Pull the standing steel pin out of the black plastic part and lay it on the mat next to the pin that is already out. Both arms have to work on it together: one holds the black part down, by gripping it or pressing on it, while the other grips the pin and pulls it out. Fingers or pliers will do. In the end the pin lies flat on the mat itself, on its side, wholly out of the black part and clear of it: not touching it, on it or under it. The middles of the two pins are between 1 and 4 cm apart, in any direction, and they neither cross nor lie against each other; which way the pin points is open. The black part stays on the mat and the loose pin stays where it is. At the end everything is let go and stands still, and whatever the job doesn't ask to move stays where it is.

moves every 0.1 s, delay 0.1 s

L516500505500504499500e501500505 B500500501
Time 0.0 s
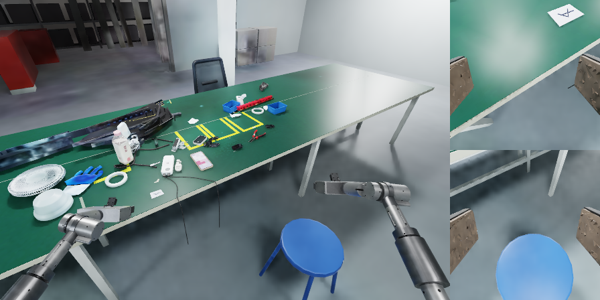C535 R606662410502568574600501497078e607624264 L392677393502570572600498499078e386627249 E500536

L559497515501513498500e503500518
L611494523502525496500e507499533
L648491521503534496500e510496546
L659487510504537497500e513493552
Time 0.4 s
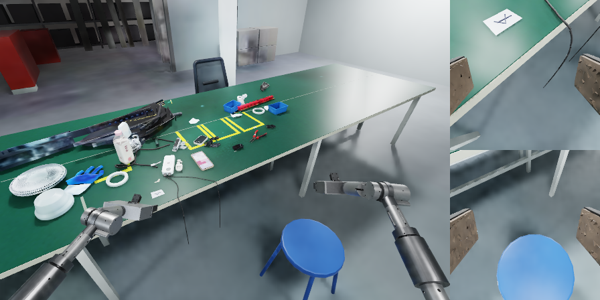C535 R606662410502568574600501497078e607624264 L433677399528569567594496465078e389625260 E500536

L651485496505537499500e515490552
L628486487505533500500e515488547
L595490485504525501500e513488537
L555492490503515500500e509492523
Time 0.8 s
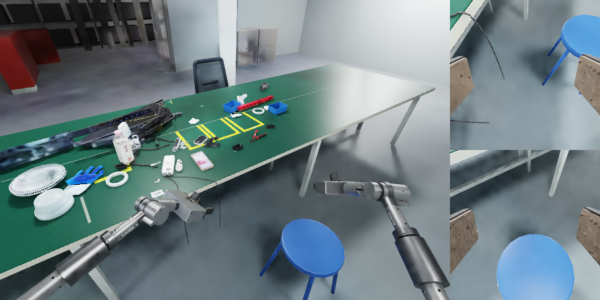C535 R606663410502568574600501497078e608624264 L486674394556566550567499426078e394622277 E500536

L522494497502506500500e504497509
L505496500
L501496501
L501497501
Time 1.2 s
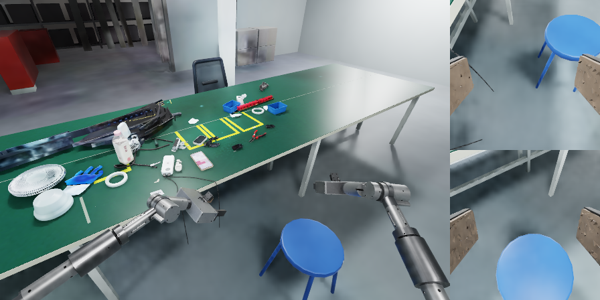C535 R606663410502568574600501497078e608624264 L491673393559565548562501422078e395620281 E500536

L501497501
L501496501
L501498500
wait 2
R496501500500499500500e500500500
R483503501500495501500e500500502
R467506502499489501500e500499504
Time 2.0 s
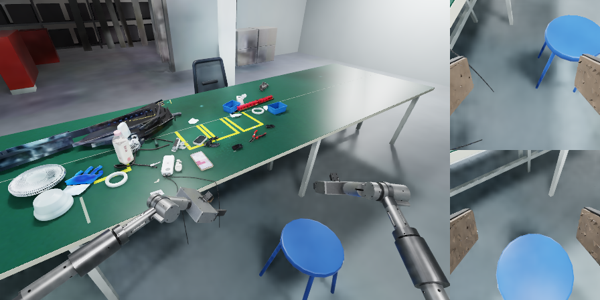C535 R603663410500568574600501500078e607624265 L491673393559565548562501422078e395620281 E500536

R452508502499485501500e500499506
R440508501500482502500e500499507
R432509498501479503500e501499508
R427508494501477503500e501498509
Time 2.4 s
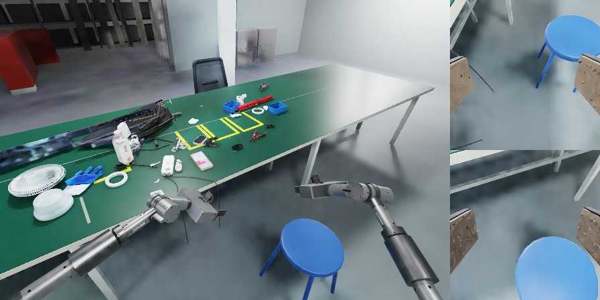C535 R578667410478568570596503527078e607624267 L491673393559565548562501422078e395620281 E500536

R426507490502476504500e501498511
R427506488503476504500e501497511
R431506485503477504500e501497512
R437504484504478504500e501497512
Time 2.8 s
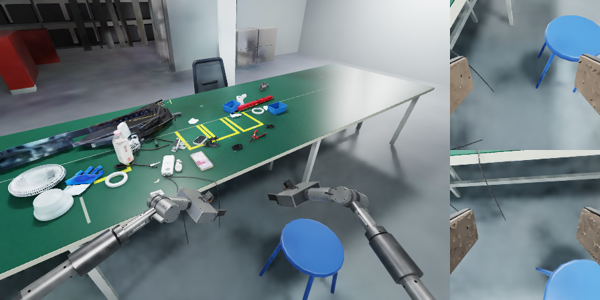C535 R548670405451563560580506559078e608623271 L491673393559565548562501422078e395620281 E500536

R445503484505480504500e501497511
R453502485505483504500e501497511
R461502487505486504500e501497510
R469503489505488504500e501497509
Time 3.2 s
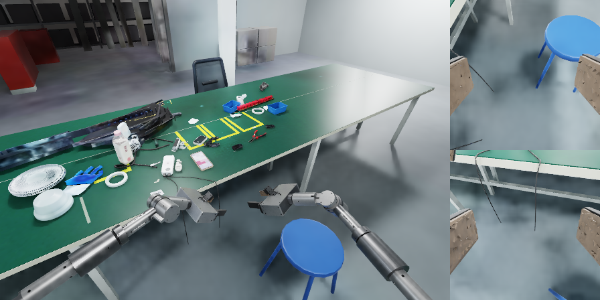C535 R527671399433555550562504579078e608622276 L491673393559565548562501422078e395620281 E500536

R476503491504490503500e501497508
R483502494503493502500e501498507
R488501496503495501500e501498505
R494501498502497501500e501499503
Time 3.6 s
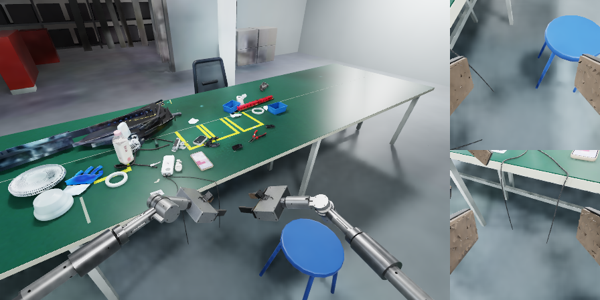C535 R519672396426551544552501585078e609621278 L491673393559565548562501422078e395620281 E500536

R498500499e500500501
hold
hold
hold
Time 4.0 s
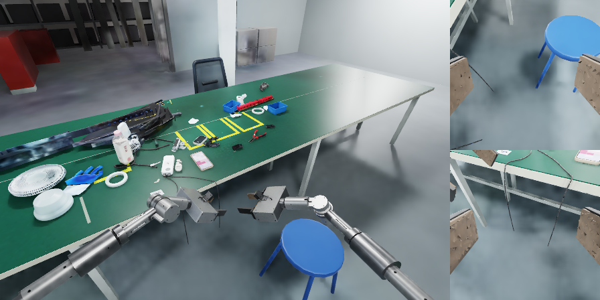C535 R519672396425550544551501586078e609621279 L491673393559565548562501422078e395620282 E500536

hold
B504502499
B509504498
B514505496
B517507495
B517507495
B517507495
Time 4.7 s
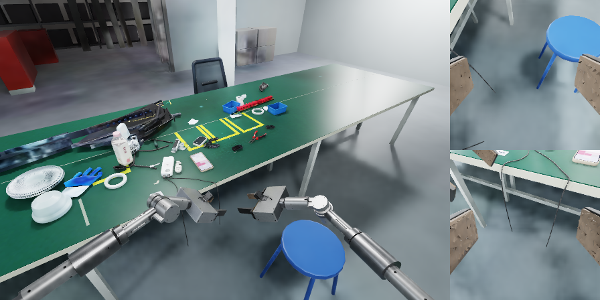C535 R519672396425550544551501586078e609621279 L491673393559565548562501422078e395620281 E500536

B517507495
B517507495
B517508494
B517508494
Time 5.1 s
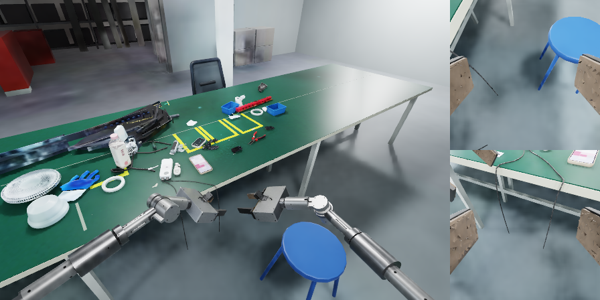C535 R519672396425550544551501586078e609621279 L491673393559565548562501422078e395620281 E500536

B517508494
B518507494
B518507495
B518507495
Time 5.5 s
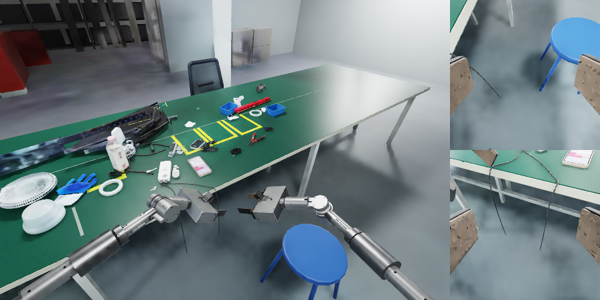C535 R519672396425550544551501586078e609621279 L491673393559565548562501422078e395620281 E500536

B517507495
B517508494
B517508494
B517508494
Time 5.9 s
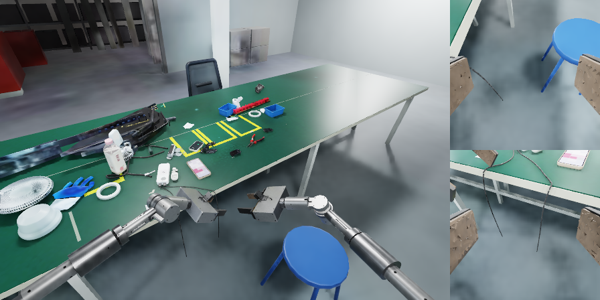C535 R519672396425550544551501586078e609621279 L491673393559565548562501422078e395620281 E500536

B517507495
B517507495
B517507495
B517507494
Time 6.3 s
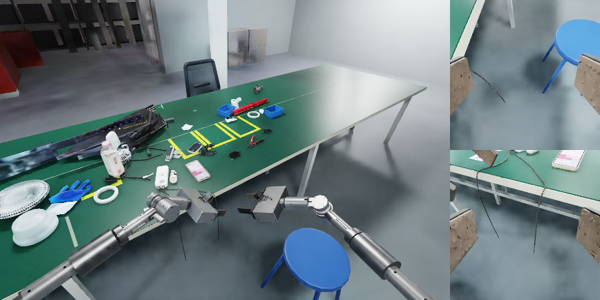C535 R519672396425550544551501586078e609621279 L491673393559565548562501422078e395620281 E500536

B517508494
B517508495
B517508495
B518507494
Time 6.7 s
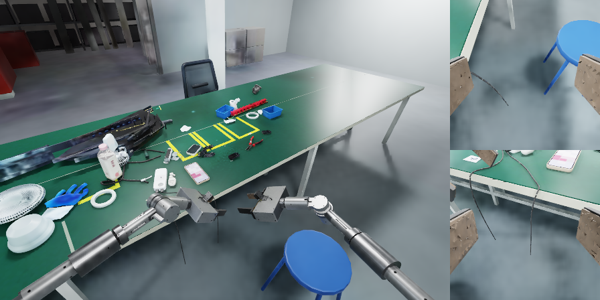C535 R519672396425550544551501586078e609621279 L491673393559565548562501422078e395620281 E500536

B518507494
B518507494
B517507494
B517508495
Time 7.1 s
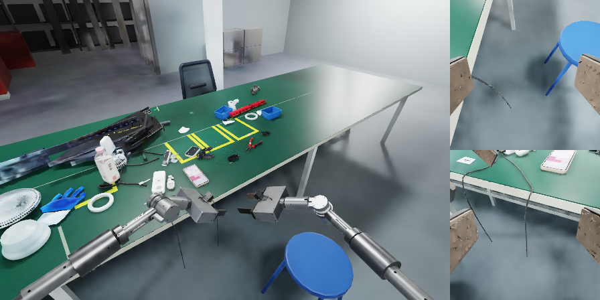C535 R519672396425550544551501586078e609621279 L491673393559565548562501422078e395620281 E500536

B517508495
B517508495
B517507495
B517507494
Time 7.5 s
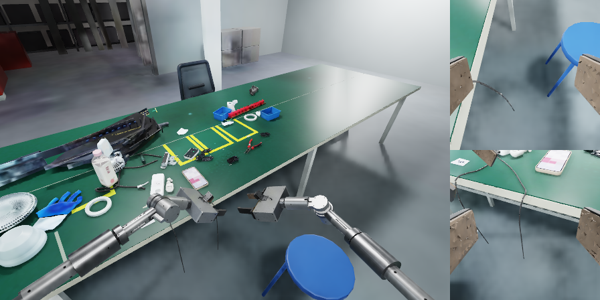C535 R519672396425550544551501586078e609621279 L491673393559565548562501422078e395620281 E500536

B517507494
B517507494
B517508494
B517508495
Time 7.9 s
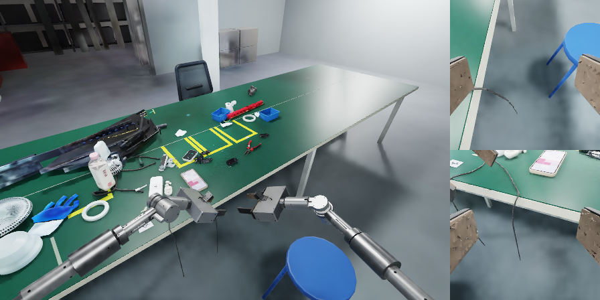C535 R519672396425550544551501586078e609621279 L491673393559565548562501422078e395620281 E500536

B517508495
B517507495
B517507495
B517507494
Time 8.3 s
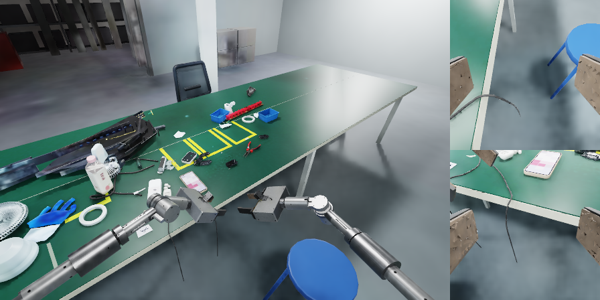C535 R519672396425550544551501586078e609621279 L491673393559565548562501422078e395620281 E500536

B517508494
B517508494
B518508494
B518507495
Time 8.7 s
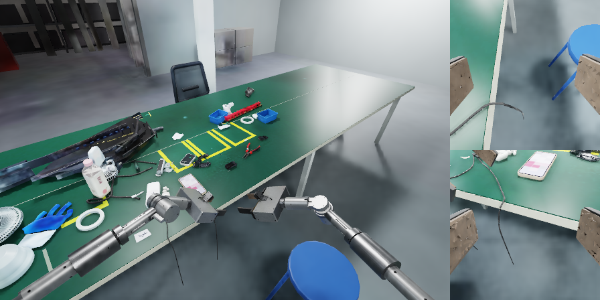C535 R519672396425550544551501586078e609621279 L491673393559565548562501422078e395620281 E500536

B518507495
B517507495
B517507494
B517508494
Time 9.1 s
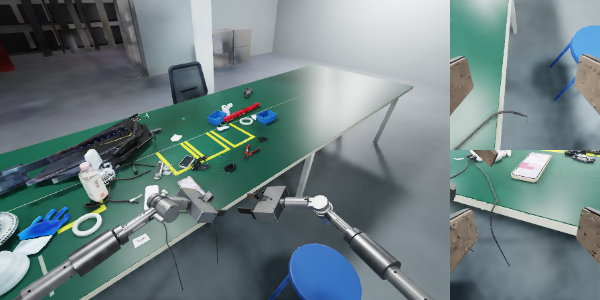C535 R519672396425550544551501586078e609621279 L491673393559565548562501422078e395620281 E500536

B517508494
B517508494
B517507494
B517507495
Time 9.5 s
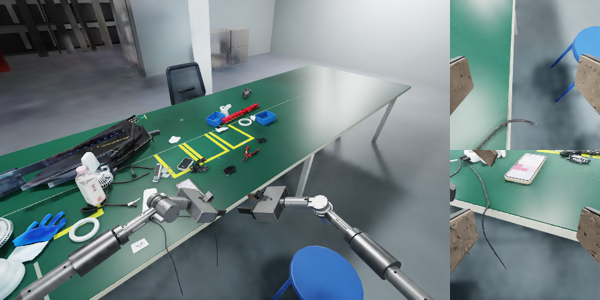C535 R519672396425550544551501586078e609621279 L491673393559565548562501422078e395620281 E500536

B517507495
B517508495
B517508494
B517508494
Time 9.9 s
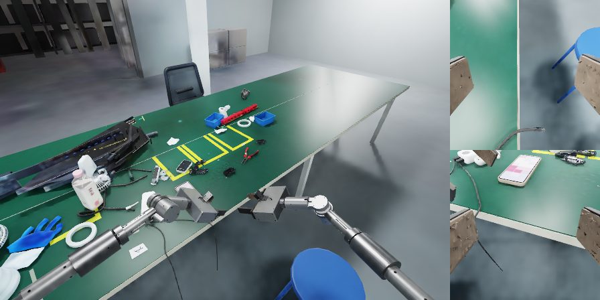C535 R519672396425550544551501586078e609621279 L491673393559565548562501422078e395620281 E500536

B517507494
B517507494
B517507495
B517507495
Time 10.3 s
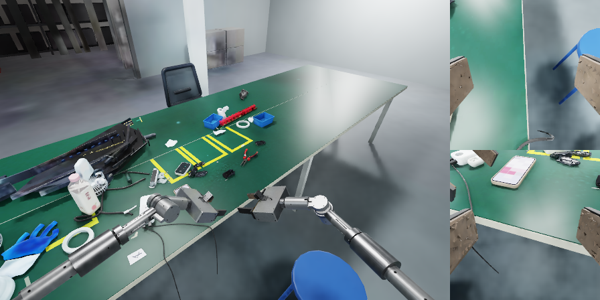C535 R519672396425550544551501586078e609621279 L491673393559565548562501422078e395620281 E500536

B517508495
B517508494
B517508494
B517507494
